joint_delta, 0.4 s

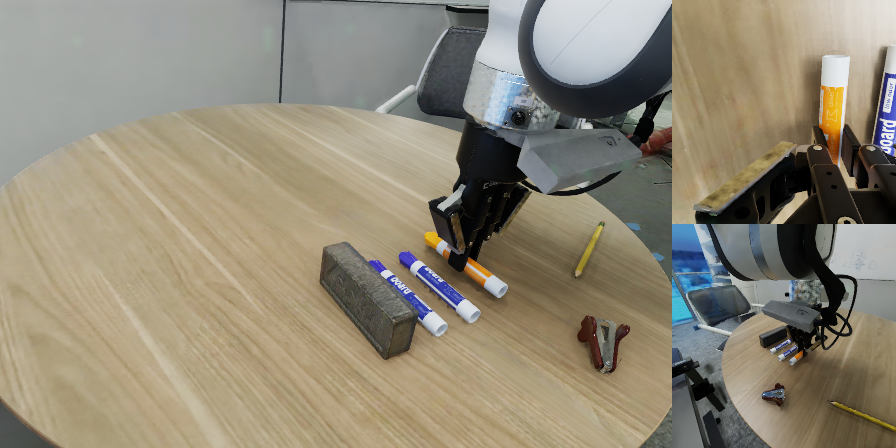R joints -7 46 7 -106 -13 153 8, 629 1 28, 1 -2 -100, -3 100 -2, 17. Camera 353 387 323, 69 -50 -52, -53 -84 11

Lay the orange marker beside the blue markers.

R490509507500515500496483
